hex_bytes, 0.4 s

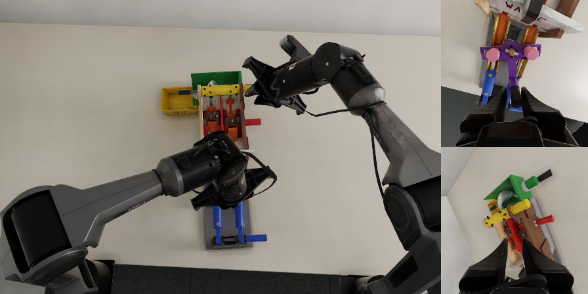R 70 648 387, -53 82 21, 73 57 -37, 21. L 27 704 173, 13 99 -5, 92 -10 38, 21. Camera 840, -1 93 38, 100 1 0

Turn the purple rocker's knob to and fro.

800800800800800800C8883476F7EB853902B5EC97
